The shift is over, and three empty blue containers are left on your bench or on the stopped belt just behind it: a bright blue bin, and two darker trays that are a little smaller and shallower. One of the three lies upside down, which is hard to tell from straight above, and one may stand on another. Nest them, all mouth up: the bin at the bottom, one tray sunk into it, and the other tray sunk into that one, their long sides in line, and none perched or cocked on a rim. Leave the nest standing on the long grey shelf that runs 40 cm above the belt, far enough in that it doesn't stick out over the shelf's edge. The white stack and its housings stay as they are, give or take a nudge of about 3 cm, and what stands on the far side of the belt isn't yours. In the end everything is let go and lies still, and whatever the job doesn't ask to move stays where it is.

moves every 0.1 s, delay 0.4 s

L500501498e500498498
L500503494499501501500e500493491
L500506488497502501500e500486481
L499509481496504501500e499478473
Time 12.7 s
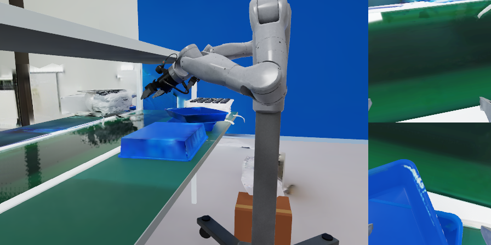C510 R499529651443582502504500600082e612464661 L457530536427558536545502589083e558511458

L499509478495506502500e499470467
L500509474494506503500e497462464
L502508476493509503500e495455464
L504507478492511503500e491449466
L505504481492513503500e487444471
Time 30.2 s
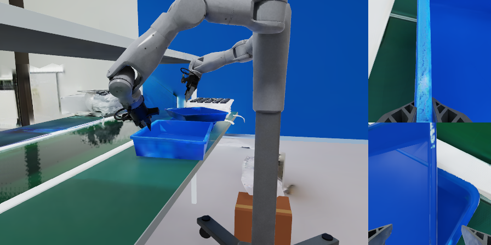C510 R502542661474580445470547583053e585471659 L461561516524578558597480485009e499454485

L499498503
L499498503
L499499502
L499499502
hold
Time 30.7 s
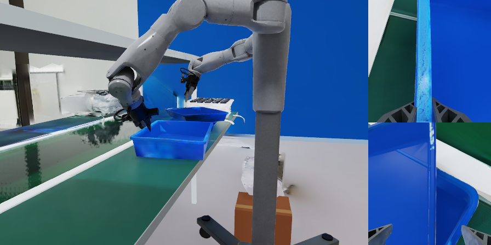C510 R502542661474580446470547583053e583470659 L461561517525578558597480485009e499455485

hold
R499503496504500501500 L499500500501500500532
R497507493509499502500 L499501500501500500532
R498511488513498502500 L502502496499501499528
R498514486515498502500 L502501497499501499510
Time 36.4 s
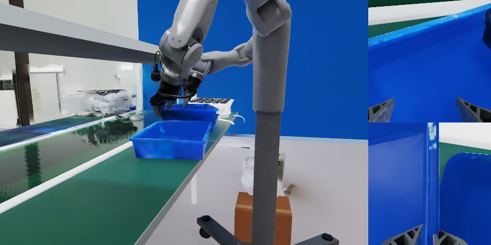C510 R495545585464583458499545589005e582477656 L479537473473575560558463573048e526419453

R500496455497503500495 L508498483500489495500
R499497456497504500495 L509497483501489495500
R500497459497504500495 L508497484501490496500e508497496
R501496470497501500495 L505499489500494497500
R501496476498501500495 L504500492501495498500
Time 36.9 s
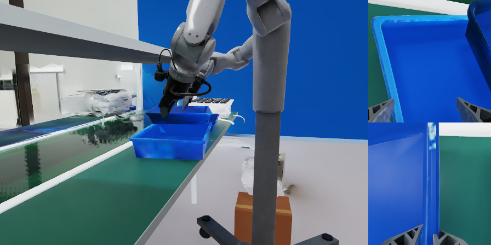C510 R493545567459583462507545589005e572483651 L483536464468578555537457582048e529417452

R499497478498503501495 L504500491501494498500
R499497477 L504500491500495498500
R500498481498501500495 L503499494500496498500
R498497485 L503499495500496498500
R498497486499501500495 L503499496500497498500
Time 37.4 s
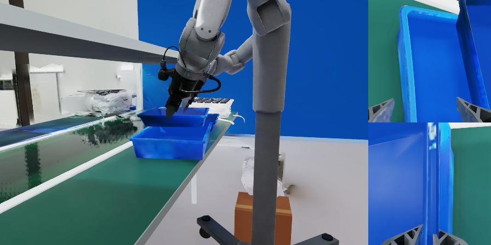C510 R493545555457582464513546588005e565488644 L486535458466579551523454586048e531415452

R499497489 L502500497
R499496489498501501495e499506494 L501500497501499499500
R499497490e499506494 L501500497501498499500
R499496489 L501500496
R498496490498501500495 L502500497500498499500
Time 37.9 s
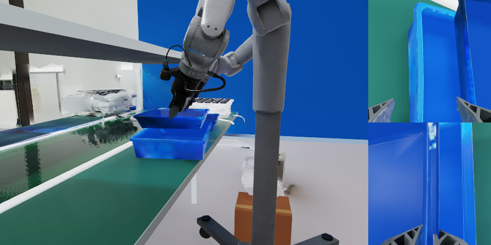C510 R493546549457583465515545588005e562490640 L487535455465580549517454587048e532415452

R498496493 L501500498
R499496495
R499496496
R499496496
R499496496
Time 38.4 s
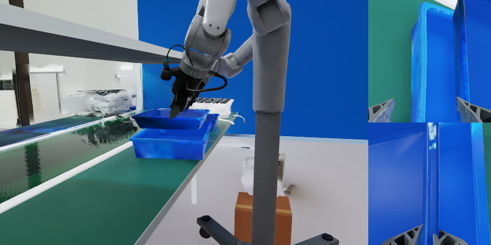C510 R493546547456583465516546587005e561492638 L487535454465580549514453587048e532415452

R499496496
R499497496
R499498497
R499498499
hold
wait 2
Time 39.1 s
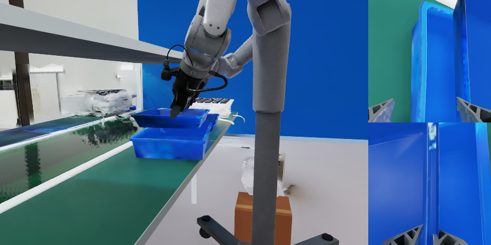C510 R493546546456582464516547587005e561492637 L487535454465580549513453587048e532415452

hold
R502510499501501499495
R503518498
R504516498501500498495
R503514499
R501514499
R502515499
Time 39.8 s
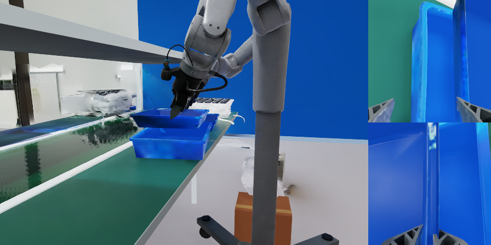C510 R493548546455582465517546587005e561493637 L487535454465580549513453587048e532415452

R502509499
R502508500
R501508500
R501508500
R501507499
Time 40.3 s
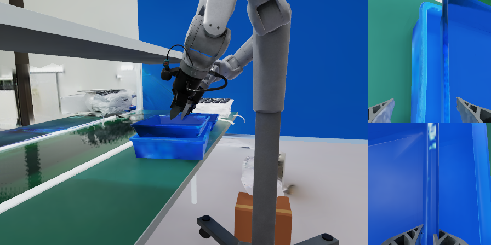C510 R493554545456583465518546587005e561495635 L487535454465580549513453587048e532415452

R501507499
R502508500
R501507500
R501505500
R501502500
